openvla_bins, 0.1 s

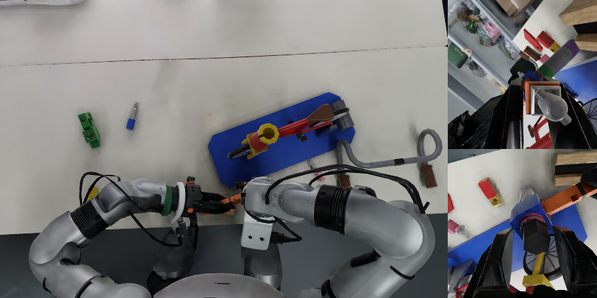R 65 87 734, 2 7 100, -100 -9 2, 32. L 2 115 773, 93 14 34, -21 -56 80, 13. Camera 862, -1 -15 -99

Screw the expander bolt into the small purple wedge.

127 128 127 128 127 128 102 128 128 128 128 128 128 0
